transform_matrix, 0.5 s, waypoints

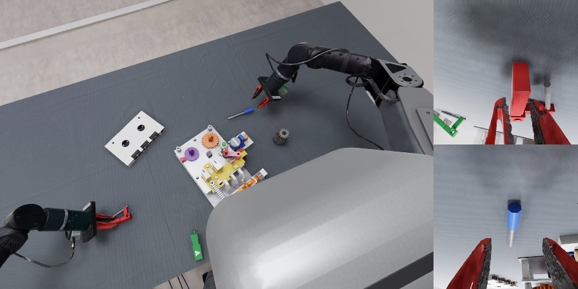R 538 -262 61, 1 45 -89, -100 2 0, 40. L 334 383 30, -21 -50 -84, 97 -4 -22, 18. Camera 169 76 773, 34 -15 -93, -40 -91 0
right matrix: -0.018 -1.000 0.013 0.538 -0.890 0.022 0.455 -0.262 -0.455 -0.003 -0.891 0.061; gripper: 0.040
left matrix: -0.078 0.974 -0.212 0.334 0.865 -0.040 -0.500 0.383 -0.496 -0.223 -0.839 0.030; gripper: 0.018

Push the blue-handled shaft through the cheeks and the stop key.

right matrix: -0.016 -1.000 0.011 0.538 -0.891 0.019 0.454 -0.262 -0.454 -0.003 -0.891 0.061; gripper: 0.041
left matrix: -0.086 0.974 -0.209 0.333 0.868 -0.030 -0.495 0.379 -0.489 -0.224 -0.843 0.023; gripper: 0.000
